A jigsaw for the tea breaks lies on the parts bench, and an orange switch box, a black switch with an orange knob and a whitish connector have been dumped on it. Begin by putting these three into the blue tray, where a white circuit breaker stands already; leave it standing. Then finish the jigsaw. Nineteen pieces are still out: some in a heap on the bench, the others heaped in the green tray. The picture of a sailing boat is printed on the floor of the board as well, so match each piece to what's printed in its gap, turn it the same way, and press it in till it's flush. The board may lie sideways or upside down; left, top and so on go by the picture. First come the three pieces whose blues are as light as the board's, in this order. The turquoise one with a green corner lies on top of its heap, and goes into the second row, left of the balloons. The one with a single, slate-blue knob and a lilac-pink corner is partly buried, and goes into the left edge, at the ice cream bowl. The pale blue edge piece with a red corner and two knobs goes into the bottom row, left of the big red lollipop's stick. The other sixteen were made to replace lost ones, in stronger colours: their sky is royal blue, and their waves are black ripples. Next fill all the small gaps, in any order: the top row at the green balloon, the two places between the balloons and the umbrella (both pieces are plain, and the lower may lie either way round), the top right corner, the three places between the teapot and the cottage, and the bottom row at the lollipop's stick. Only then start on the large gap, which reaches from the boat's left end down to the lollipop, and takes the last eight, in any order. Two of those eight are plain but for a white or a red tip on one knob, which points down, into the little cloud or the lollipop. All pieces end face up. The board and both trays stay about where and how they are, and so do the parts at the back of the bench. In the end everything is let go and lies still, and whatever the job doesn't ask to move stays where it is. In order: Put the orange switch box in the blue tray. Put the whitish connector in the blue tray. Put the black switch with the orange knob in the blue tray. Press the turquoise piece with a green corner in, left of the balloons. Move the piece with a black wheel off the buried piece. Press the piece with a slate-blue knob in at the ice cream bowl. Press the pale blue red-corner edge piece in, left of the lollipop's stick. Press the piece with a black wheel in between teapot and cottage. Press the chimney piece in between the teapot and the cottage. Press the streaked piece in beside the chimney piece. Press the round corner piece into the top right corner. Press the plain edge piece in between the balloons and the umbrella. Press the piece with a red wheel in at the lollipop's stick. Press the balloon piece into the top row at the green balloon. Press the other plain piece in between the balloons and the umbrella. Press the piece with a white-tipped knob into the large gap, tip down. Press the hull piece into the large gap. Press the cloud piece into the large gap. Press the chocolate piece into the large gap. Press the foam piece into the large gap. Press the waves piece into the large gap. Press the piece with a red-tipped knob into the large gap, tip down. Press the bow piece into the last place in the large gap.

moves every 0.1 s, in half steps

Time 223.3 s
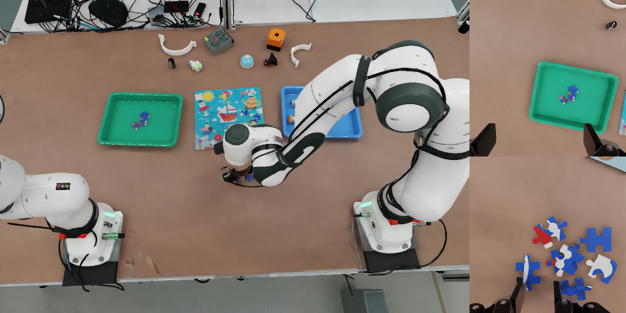C565 R495767347504600500590497542034e578619344 L364646437496600500599504515090e362599320

R474504501500500508500
R474498503500500508500
R474494501500500508500
R472492501500498508500
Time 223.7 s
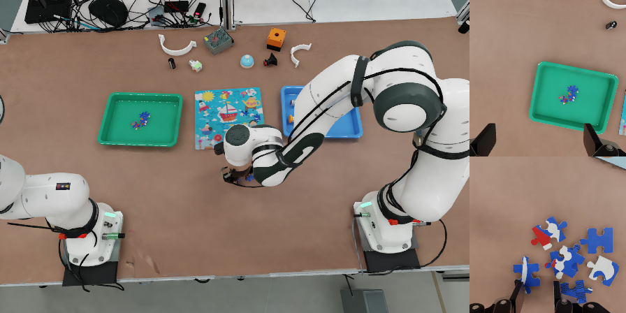C565 R495768347504600500591497542034e577619345 L364646437496600500599504515090e362599320

R472492501500498508500
R472492501500498508500
R476492499500498506500
R484496499
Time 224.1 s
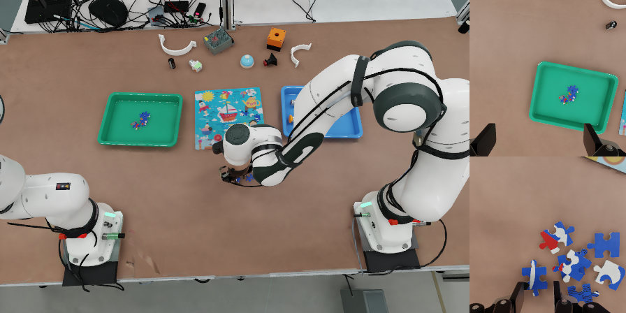C565 R493767348501600500591499542034e577619345 L364646437496600500599504515090e362599320

R490498498
R496500496
hold
hold
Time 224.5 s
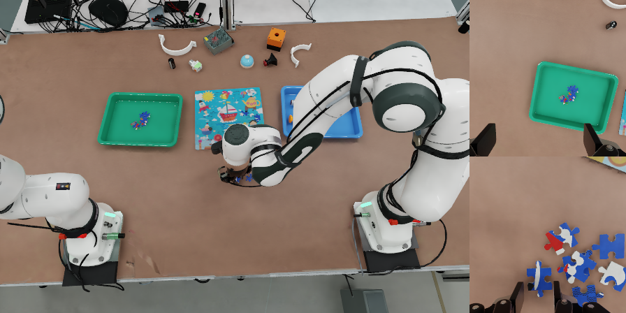C565 R492767347500600500590500543034e577620345 L364646437496600500599504515090e362599320

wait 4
R502500502
R502502502500496500500
R500504502
R500506502500494500500
